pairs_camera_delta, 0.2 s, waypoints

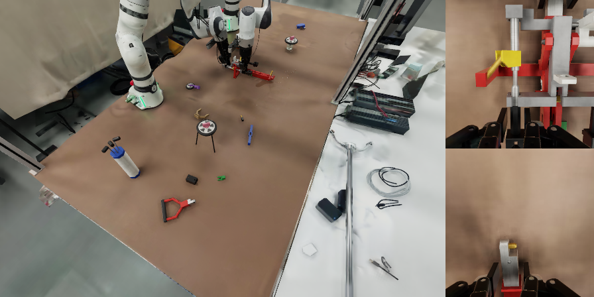R 34 -584 1406, 25 64 73, 46 -74 50, 34. L 142 -508 1314, 4 56 83, 45 -75 48, 24. Camera 852, -2 -57 -82

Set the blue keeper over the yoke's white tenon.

R: position x=-5 y=-10 z=-27 rotation rx=-0.3 ry=+0.1 rz=+0.4 grip=+9 | L: position x=+7 y=-23 z=-18 rotation rx=+0.3 ry=-0.1 rz=+0.0 grip=-1
